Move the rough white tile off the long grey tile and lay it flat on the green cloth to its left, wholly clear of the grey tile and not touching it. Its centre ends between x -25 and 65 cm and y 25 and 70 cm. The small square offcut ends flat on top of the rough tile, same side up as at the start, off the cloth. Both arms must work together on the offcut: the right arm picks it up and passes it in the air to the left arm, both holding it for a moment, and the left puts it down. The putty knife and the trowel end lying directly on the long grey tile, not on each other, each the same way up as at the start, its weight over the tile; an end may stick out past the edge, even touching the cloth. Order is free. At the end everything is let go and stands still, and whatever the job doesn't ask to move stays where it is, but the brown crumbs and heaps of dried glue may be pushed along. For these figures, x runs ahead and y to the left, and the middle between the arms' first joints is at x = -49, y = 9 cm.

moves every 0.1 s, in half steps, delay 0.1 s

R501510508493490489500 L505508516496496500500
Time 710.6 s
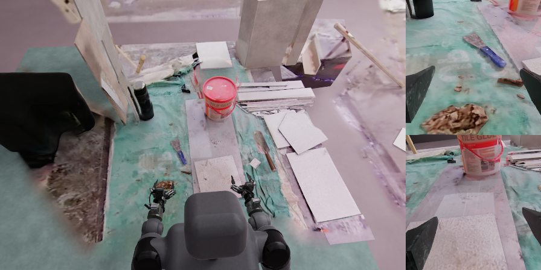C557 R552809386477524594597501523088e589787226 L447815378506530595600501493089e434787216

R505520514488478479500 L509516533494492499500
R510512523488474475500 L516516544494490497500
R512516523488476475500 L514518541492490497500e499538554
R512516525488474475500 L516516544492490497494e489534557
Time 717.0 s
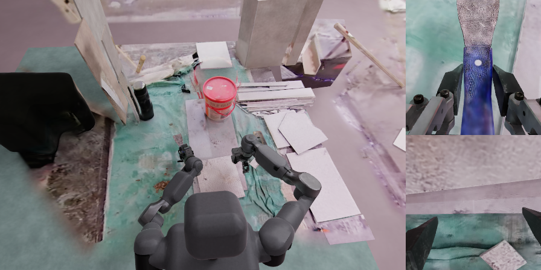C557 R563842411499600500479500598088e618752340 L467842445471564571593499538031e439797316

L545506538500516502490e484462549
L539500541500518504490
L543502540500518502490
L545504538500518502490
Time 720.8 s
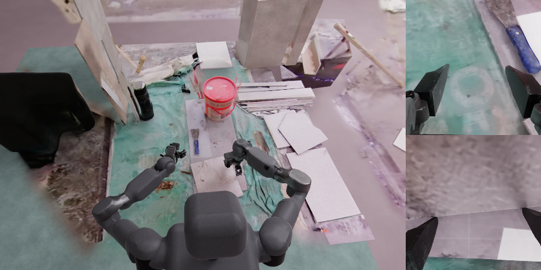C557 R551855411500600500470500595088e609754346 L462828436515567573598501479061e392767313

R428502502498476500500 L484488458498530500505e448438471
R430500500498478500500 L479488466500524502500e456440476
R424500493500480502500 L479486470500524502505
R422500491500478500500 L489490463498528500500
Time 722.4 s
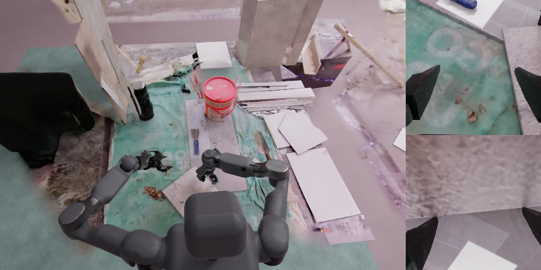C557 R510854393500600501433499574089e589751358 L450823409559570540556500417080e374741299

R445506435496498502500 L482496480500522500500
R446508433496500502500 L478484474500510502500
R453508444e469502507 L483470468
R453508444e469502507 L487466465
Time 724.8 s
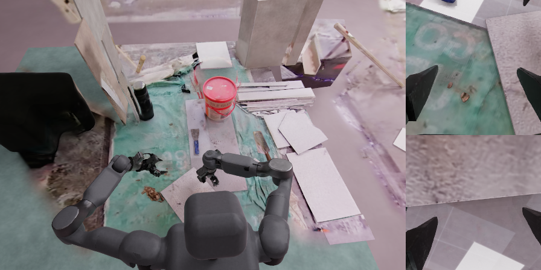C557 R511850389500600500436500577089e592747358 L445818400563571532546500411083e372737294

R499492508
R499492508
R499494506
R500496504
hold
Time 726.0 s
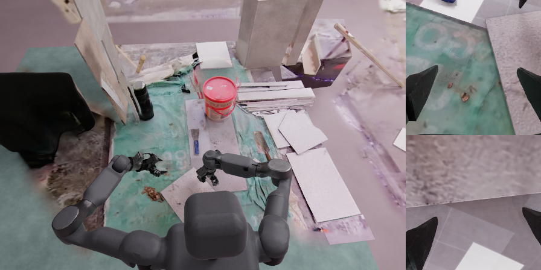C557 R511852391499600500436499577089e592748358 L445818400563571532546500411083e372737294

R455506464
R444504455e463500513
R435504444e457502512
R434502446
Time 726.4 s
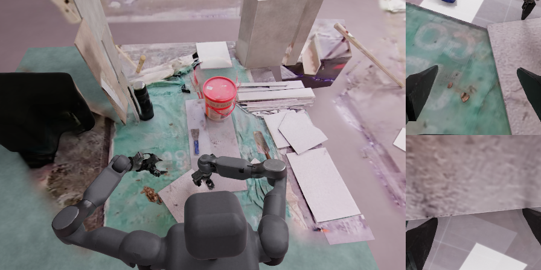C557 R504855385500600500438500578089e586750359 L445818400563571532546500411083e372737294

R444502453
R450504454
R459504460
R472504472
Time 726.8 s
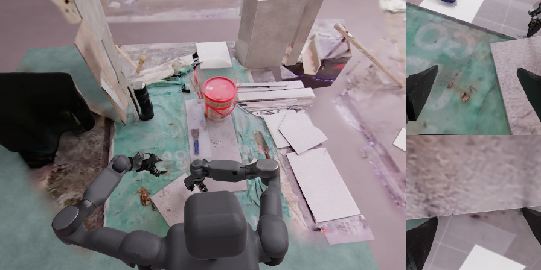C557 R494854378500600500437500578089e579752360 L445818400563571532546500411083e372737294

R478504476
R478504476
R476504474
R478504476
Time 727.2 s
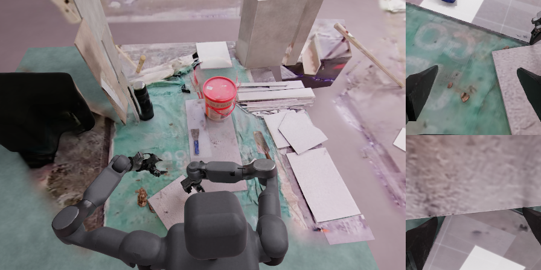C557 R490854375500600500437500578089e576752361 L445818400563571532546500411083e372737294

R482504478
R482504478498498502500
R482504478
R482502478496498504500
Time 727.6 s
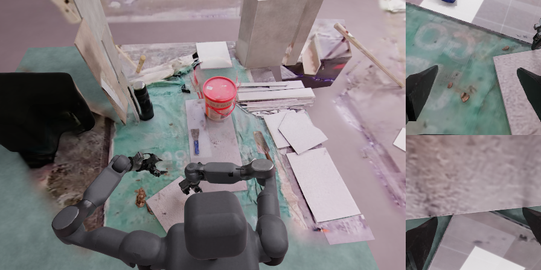C557 R488855373500600500437500578089e575753361 L445818400563571532546500411083e372737294

R486502481
R491502485
R493504489
R493504489
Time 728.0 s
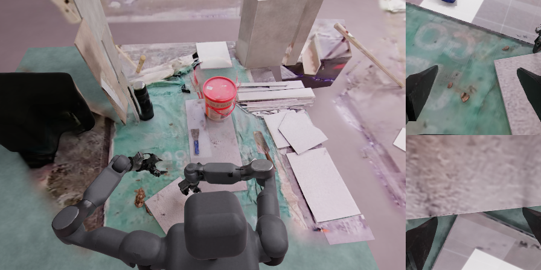C557 R487855372499600499437500578089e574754361 L445818400563571532546500411083e372737294

R495502490
R497502494
hold
hold
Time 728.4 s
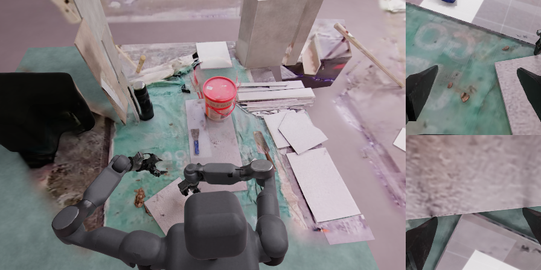C557 R486855371498600499437500577089e574754360 L445818400563571532546500411083e372737294

hold
R503498506
R503498506
R503500506
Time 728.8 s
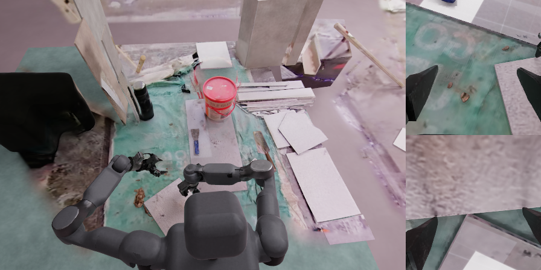C557 R485855370498600498436500577089e574754360 L445818400563571532546500411083e372737294

R505506508502502498500
R509514511504504496500
R498512502
R485506487
R472500475496500504500
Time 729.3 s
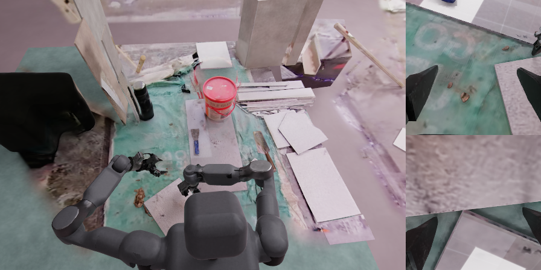C557 R486857371500600501437500578089e573756360 L445818400563571532546500411083e372737294

R463502467491502507500e489516493
R461500466491500509500e486508499
R461498468493498507500
R481484482
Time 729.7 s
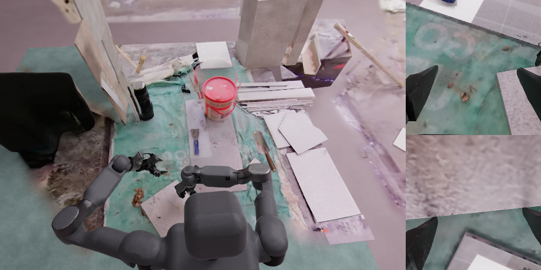C557 R480857367496600497438500578089e571760358 L445818400563571532546500411083e372737294

R495468494
R511430509
R524400524e537504493
R510430519e525508492
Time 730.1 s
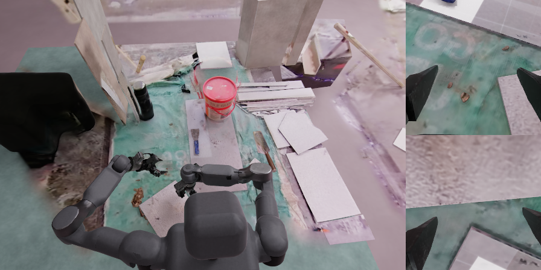C557 R481847367496600495437502577089e573759358 L445818400563571532546500411083e372737294

R496478502
R501502494
hold
hold
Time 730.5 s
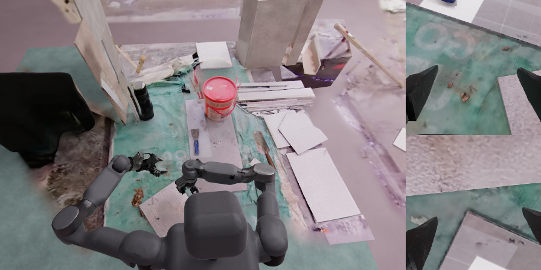C557 R482841368495600495437500578089e575761357 L445818400563571532546500411083e372737294

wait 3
R496500500500502502500e502504498
R486498501497506510500e509514493
R474496504492512517500e517524485
R465492513490520525500e524534476
R458488522487526533500e531546467
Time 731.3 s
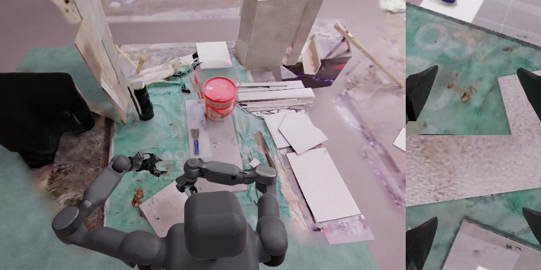C557 R478841368485599493442497581089e578764355 L445818400563571532546500411083e372737294

R461486537487534537500e538554457
R471482556486542541500e545558446
R489478577486548543500e550560436
R515480602488556543500e554560428
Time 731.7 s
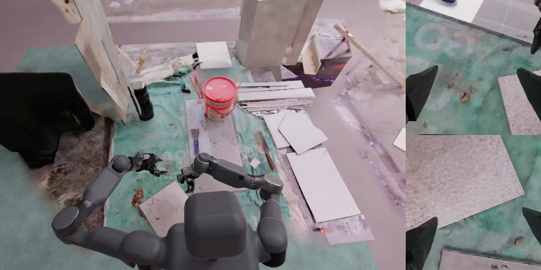C557 R470837375460591491461492592089e584773348 L445818400563571532546500411083e372737294

R548482623490564541500e557556421
R587490636491568537500e558552413
R628500646491572533500e558546409
R670508649493578530500e558536405
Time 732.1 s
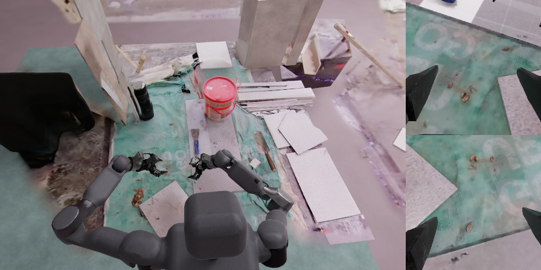C557 R480832403432572513512494599089e597785330 L445818400563571532546500411083e372737294

R711516641496580524500e559528403
R742522621499578516500e557518403
R766522603499576512500e554510408
R776520578499572508500e550500414
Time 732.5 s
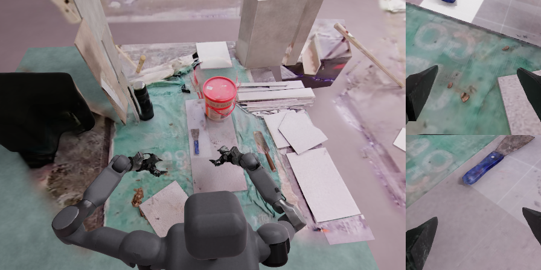C557 R523833431439562549563501577089e608790311 L445818400563571532546500411083e372737294

R779516552502568502500e545494420
R764510529502560500500e540490427
R740504511502554500500e536488437
R713498500502546498500e531486448
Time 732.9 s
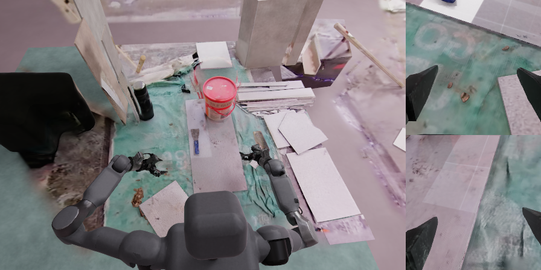C557 R577835441465559573591503541089e617789296 L445818400563571532546500411083e372737294

R671494491500536496500e524486460
R625494489500526496500e517490469
R573496490500516498500e510494481
R529500494500506500500e503498490
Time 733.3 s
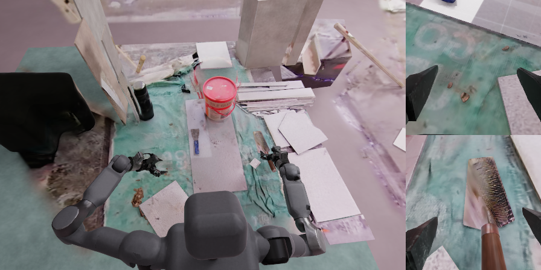C557 R608833440484559579598500519089e621786289 L445818400563571532546500411083e372737294

R506502499
hold
hold
hold
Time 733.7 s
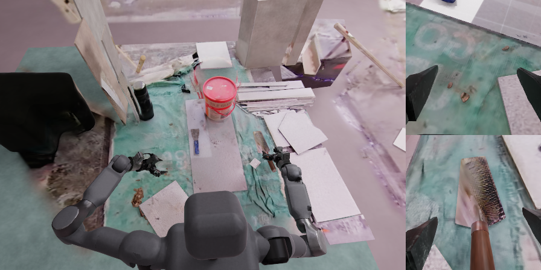C557 R610833440486559580598500518089e622786288 L445818400563571532546500411083e372737294

hold
R497516512500500500481
R494532524500500500481
R490550525500500502474
R492558523500500502483e491502529
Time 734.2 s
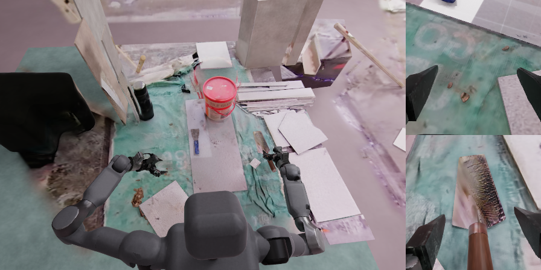C557 R610837442486558580598500518071e620787291 L445818400563571532546500411083e372737294

R495562512498500500490e496498522
R500558504
R500534502500502500460
R496514500500500502460
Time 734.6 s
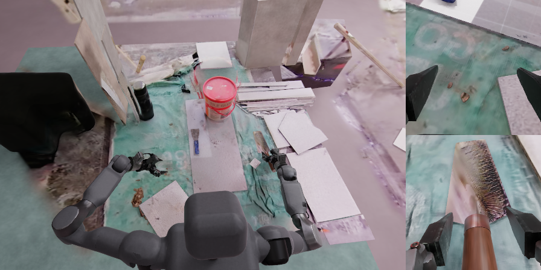C557 R609848445486559580598500517053e619787294 L445818400563571532546500411083e372737294

R496500500500500500460
R500500500500500500470
R500500500500500500476
R500500500500500500476
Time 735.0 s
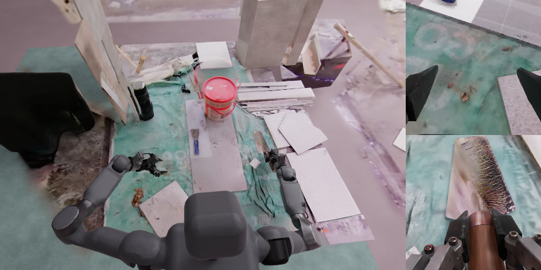C557 R609849445486558580598500517025e618788294 L445818400563571532546500411083e372737294

R500500500500500500476
R500452500
R500406500
R501416510
R501456512e516486501
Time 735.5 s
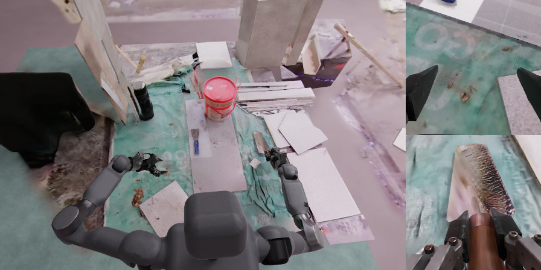C557 R609843443486561578599501517024e620786293 L445818400563571532546500411083e372737294

R498492502e510490501
R500492504
R499490506
R499490506
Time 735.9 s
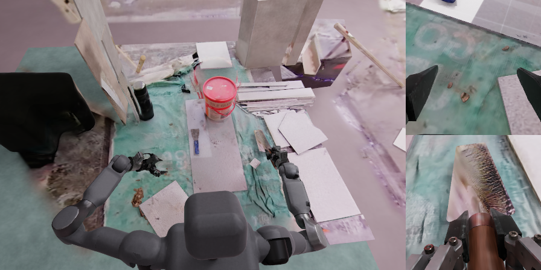C557 R609839444486559579598500517024e622784293 L445818400563571532546500411083e372737294

R500490504
R500492504
R500494502
hold
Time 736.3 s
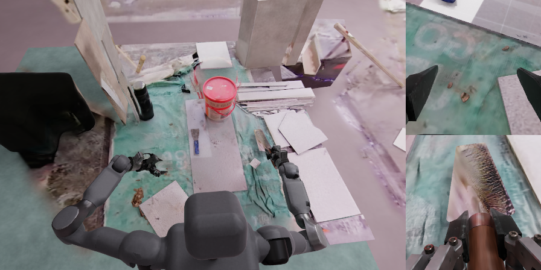C557 R609838444486559580598500517024e622784293 L445818400563571532546500411083e372737294

hold
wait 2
R474502496
R446502493
R423506489
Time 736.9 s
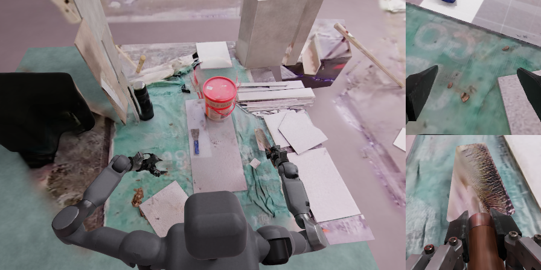C557 R607837445487558580599500517024e622785293 L445818400563571532546500411083e372737294

R421508487e492508497
R423506487e498502500
R425506487
R425504487
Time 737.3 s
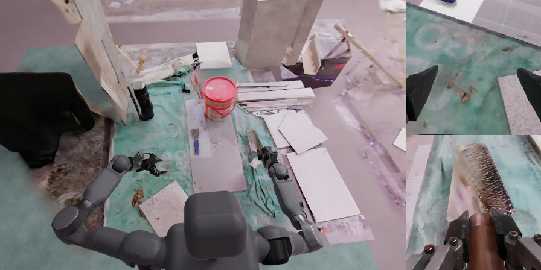C557 R593837443487558580599500516024e619787293 L445818400563571532546500411083e372737294

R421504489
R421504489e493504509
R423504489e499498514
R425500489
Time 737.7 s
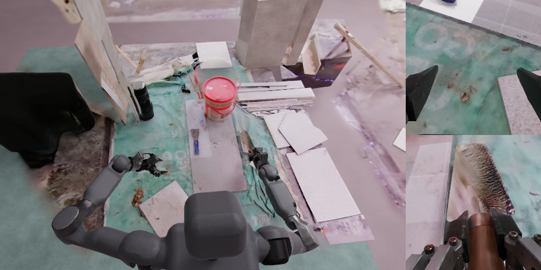C557 R581838441487559580599501516024e616790293 L445818400563571532546500411083e372737294

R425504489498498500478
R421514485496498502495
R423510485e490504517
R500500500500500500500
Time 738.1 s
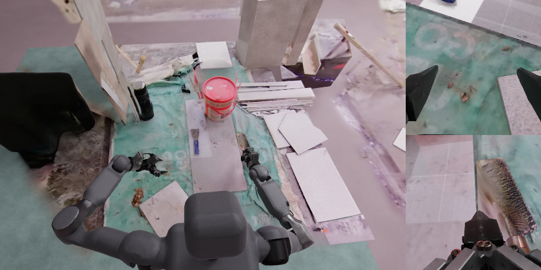C557 R565837440486558580599501516000e613792295 L445818400563571532546500411083e372737294

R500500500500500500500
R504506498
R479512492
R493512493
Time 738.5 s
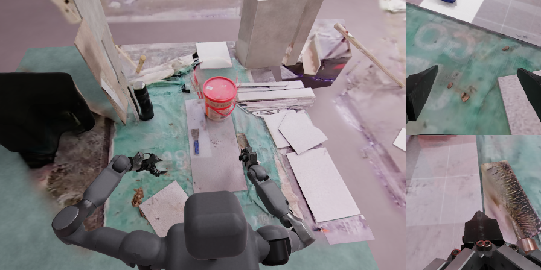C557 R564835440487557581599501515000e614791297 L445818400563571532546500411083e372737294

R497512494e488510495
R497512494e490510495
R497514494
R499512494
